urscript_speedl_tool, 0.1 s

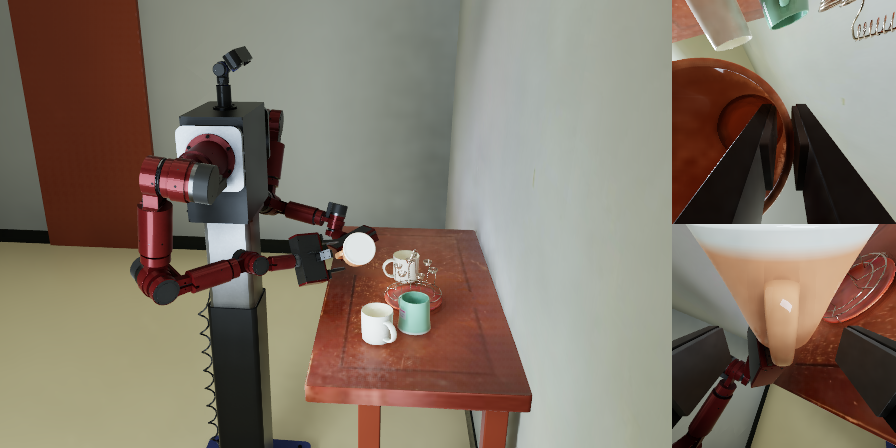R 0 728 1709, 78 15 61, 23 83 -50, 78. L 96 727 1766, 39 -17 -91, 84 -33 42, 10. Camera 904, 0 34 94, 100 0 0

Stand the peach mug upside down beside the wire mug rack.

speedl(in_tool([0.000, 0.000, 0.000, 0.00, 0.00, 0.00]), a=5) # right
rq_move(21) # right
speedl(in_tool([0.000, 0.000, 0.000, 0.00, 0.00, 0.00]), a=5) # left
rq_move(255) # left
